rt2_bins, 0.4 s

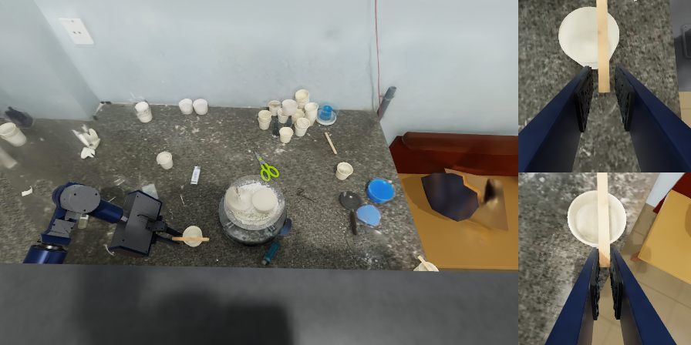R 232 -518 50, 44 24 -86, 48 -88 0, 8. L 353 248 45, -1 -50 -86, -100 1 1, 21. Base. Head 0 57. Camera 120 2 780, 54 -1 -84, 1 -100 2

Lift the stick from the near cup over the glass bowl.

0 129 128 137 128 128 128 255 128 128 131 128 127 127 195 128 128 128 128 128
